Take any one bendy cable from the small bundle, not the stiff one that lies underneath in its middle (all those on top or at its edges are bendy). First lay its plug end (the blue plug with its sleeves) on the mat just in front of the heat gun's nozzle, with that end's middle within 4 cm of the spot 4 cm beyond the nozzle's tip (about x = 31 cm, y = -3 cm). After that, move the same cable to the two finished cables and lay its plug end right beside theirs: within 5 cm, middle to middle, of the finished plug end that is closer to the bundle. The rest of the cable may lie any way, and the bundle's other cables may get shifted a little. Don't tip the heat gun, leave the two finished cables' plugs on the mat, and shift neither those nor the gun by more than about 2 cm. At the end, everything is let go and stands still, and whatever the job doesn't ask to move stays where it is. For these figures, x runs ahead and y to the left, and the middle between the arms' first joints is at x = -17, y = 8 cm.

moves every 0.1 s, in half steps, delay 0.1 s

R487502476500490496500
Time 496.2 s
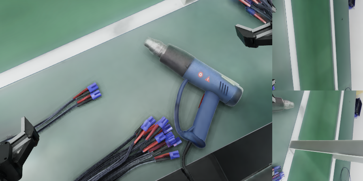C576 R557658334444560558573503568107e607647230 L435657276475558577595499531107e472651166

R475506455497482492500
R467510438496476489489
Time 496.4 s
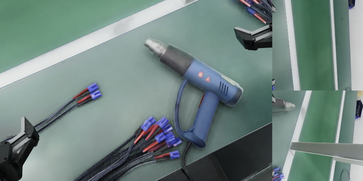C576 R555658330442561554569502572107e609646229 L435657276475558577595499531107e472651166

R465514433497474488489
R469512439499476488492
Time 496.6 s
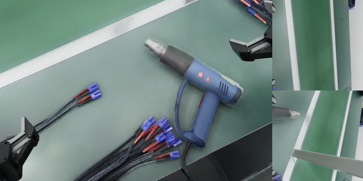C576 R551659324440564548563499578098e613643227 L435657276475558577595499531107e472651166

R469514439496476489484
R468516436497474488486e549468503
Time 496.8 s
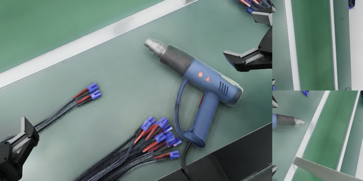C576 R548660318439566543556498583094e617640226 L435657276475558577595499531107e472651166

R470516442496476489489e545470508
R471518440496476489483
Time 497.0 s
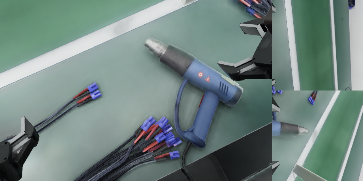C576 R545661312438569537549497587083e622638227 L435657276475558577595499531107e472651166

R469520434497474488485
R473520441498476490489
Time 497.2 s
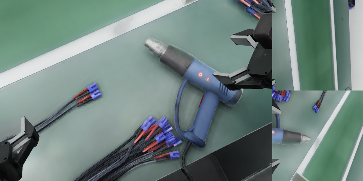C576 R542663306438572531541496591071e625635229 L435657276475558577595499531107e472651166

R473522441496476489483
R472526438497476488485
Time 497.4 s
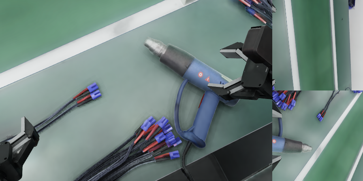C576 R540665301439575525533495594065e628633231 L435657276475558577595499531107e472651166

R472522442498476490490
R474524443498476490484
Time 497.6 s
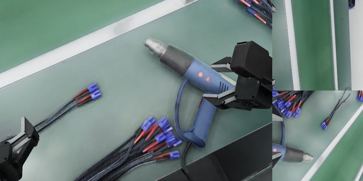C576 R537668295439577519525495597055e631631234 L435657276475558577595499531107e472651166

R473528441499474488485
R475526444496476489489
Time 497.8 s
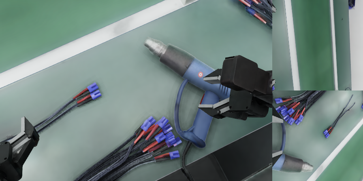C576 R534671289441580514516495599043e632630239 L435657276475558577595499531107e472651166

R476530447496476489485
R475536446499476488488
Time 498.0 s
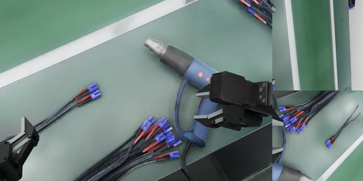C576 R532673284443582508508496600037e633629244 L435657276475558577595499531107e472651166

R479534450498478490492
R479536450498476490500
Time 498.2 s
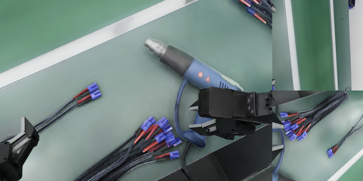C576 R530677278446584503500497600030e632629250 L435657276475558577595499531107e472651166

R482542454499476488500
R486540456498478490500
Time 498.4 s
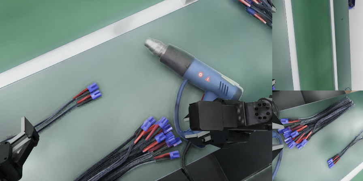C576 R528681273449586498492498600030e631630255 L435657276475558577595499531107e472651166

R491522476500486496500
R493520481500488496500
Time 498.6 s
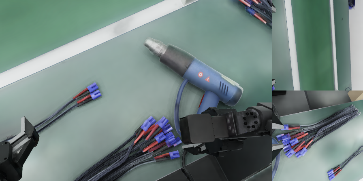C576 R527684270451587494486498599030e629631258 L435657276475558577595499531107e472651166

R493522481501488494500
R495524482501490494500
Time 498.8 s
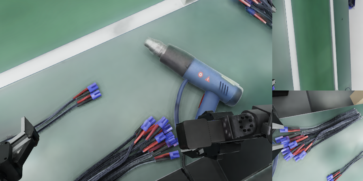C576 R526686268453588493482499598030e628631260 L435657276475558577595499531107e472651166

R495518487500492496500
R496516489499492497500
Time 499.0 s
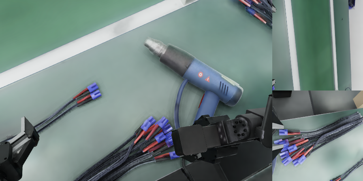C576 R526688266455589491479499598030e627632262 L435657276475558577595499531107e472651166

R497512492499494497500
R499510493e494506499
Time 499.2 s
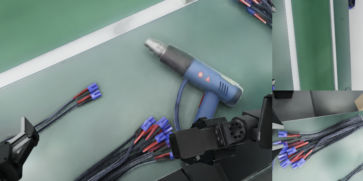C576 R526689265456589490477500597030e626632263 L435657276475558577595499531107e472651166

R499508493501496498500e493508497
R499508488499494497500
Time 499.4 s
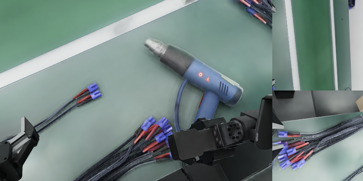C576 R526690265456589490476499597030e626632263 L435657276475558577595499531107e472651166

R497510488
R495508496500496500500
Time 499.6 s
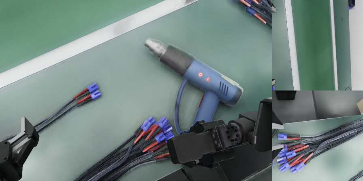C576 R526691264457590489474500597030e625633263 L435657276475558577595499531107e472651166

R497504496
hold
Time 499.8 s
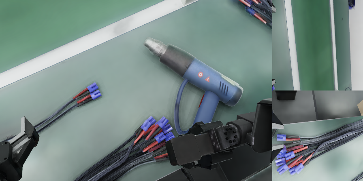C576 R525691263457590488473500596030e625633264 L435657276475558577595499531107e472651166

hold
hold
